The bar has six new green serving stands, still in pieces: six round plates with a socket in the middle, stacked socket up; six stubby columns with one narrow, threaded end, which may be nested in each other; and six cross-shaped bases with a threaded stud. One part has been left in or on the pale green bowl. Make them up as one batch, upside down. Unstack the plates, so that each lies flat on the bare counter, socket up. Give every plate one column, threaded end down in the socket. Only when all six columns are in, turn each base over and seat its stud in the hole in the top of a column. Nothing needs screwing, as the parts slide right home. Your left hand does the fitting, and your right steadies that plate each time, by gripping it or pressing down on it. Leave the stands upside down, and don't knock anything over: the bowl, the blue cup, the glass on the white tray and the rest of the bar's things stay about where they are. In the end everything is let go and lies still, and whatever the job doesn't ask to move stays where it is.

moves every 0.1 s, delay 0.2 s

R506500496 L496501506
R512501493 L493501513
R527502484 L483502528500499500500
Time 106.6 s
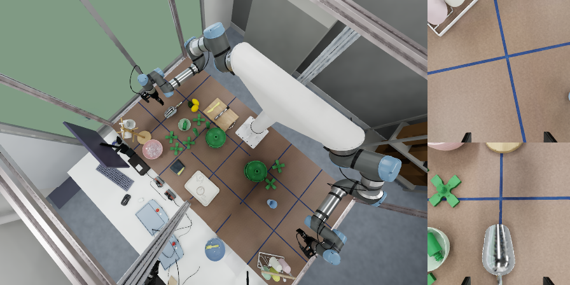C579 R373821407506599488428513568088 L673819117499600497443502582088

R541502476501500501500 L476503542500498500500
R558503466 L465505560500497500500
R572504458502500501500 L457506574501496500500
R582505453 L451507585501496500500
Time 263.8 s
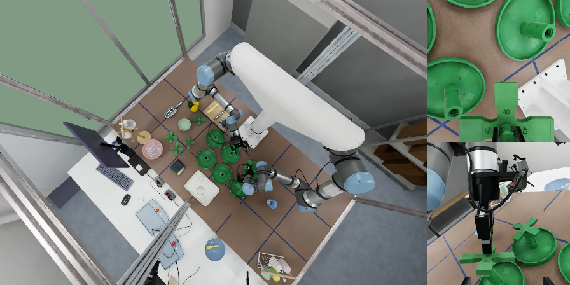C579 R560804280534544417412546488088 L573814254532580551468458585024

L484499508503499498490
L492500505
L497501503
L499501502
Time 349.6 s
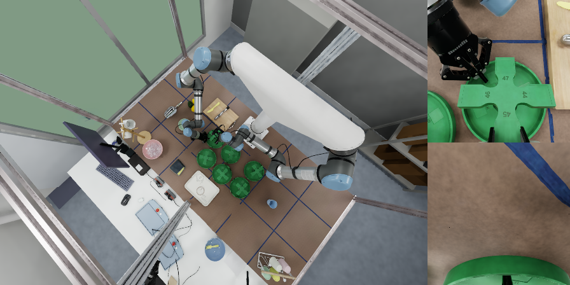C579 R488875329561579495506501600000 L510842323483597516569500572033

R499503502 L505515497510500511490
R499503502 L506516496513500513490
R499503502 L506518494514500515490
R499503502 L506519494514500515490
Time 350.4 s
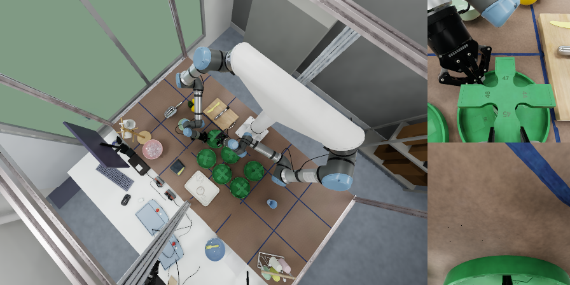C579 R488875329561579495506501600000 L512849322466588533569500572033

R499503502 L501509498
R499503502 L501506498
R499503502 L501504499
R499503502 L501503498
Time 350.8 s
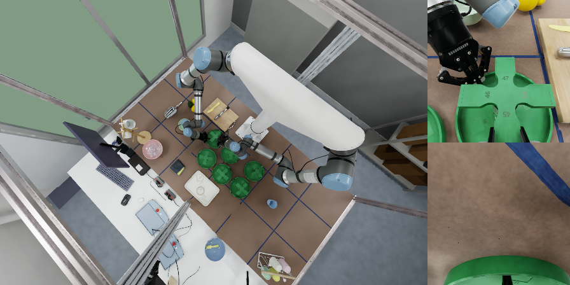C579 R488875329561579495506501600000 L512851322462585536569500572033

R499503502 L501502498
R499503502 L501502498
R499503502
R499503502
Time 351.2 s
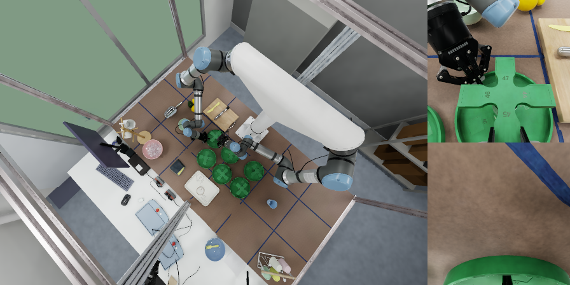C579 R488875329561579495506501600000 L513852321462585536569500572033

R499503502
R499503502
R499503502
R499503502
R499503502
R499503502 L500500500500500500520
R499503502 L500500500500500500519
R499503502 L502491498500500500519
R499503502 L505482495500500500520
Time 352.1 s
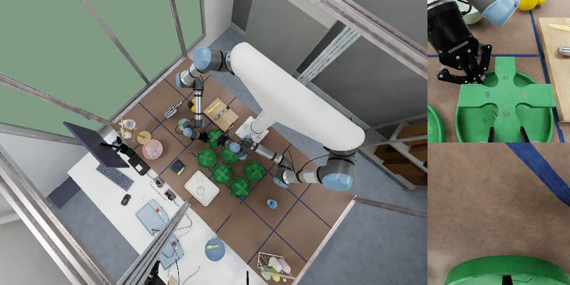C579 R488875329561579495506501600000 L513852321463586536569500572035

R497496502 L519471483500500500540
R495489502 L532463472500500501536
R490474503501500501540 L550466455500500501536
R485459504501500501540 L564470442500500501536
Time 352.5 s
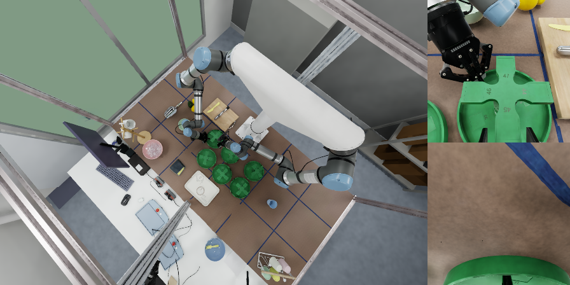C579 R488875329561579496506501600000 L515848318463586536569500573052

R476444513501500505540 L574475433500500501522
R468435523501500509540 L580478427500500500507
R460427533501500514540 L583479425
R455423541501500517540 L584479424
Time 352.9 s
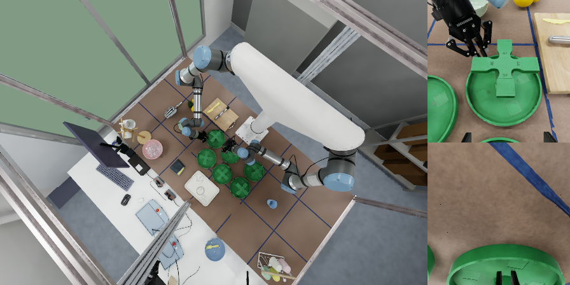C579 R483863332558581496506500600035 L533842301463586535568500573088

R452422544501500519540 L584480424
R451422546501500520540 L584479424
R456431542501500518536 L584479424
R462439538501500516520 L585479424
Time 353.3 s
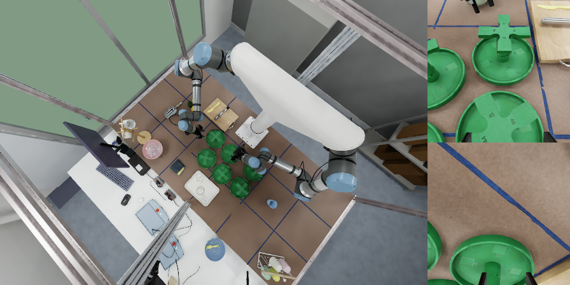C579 R473847340547588497506500600067 L551838284463586535568500573088

R471454529501500512510 L584480425
R479466522501500509508 L583480426
R487478514501500506500 L574482434
R492487509500500504500 L566483441
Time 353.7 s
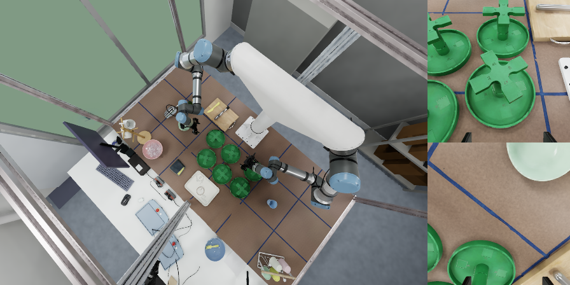C579 R464834348535594498506500600088 L572835265463586535568500573088

R496492505 L550486456
R498496503 L537489468
R499497502 L523492481
R499498501 L513494490
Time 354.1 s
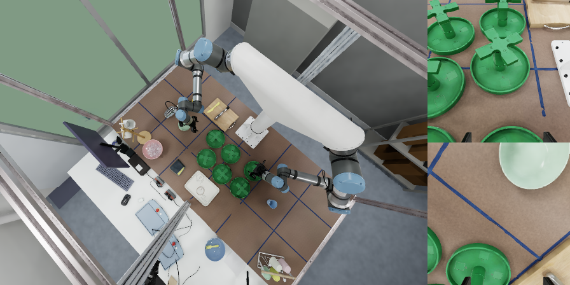C579 R463831350532595498506500600088 L587831250463586535568500573088

L506495496
L502496499
L500497501
L499498501
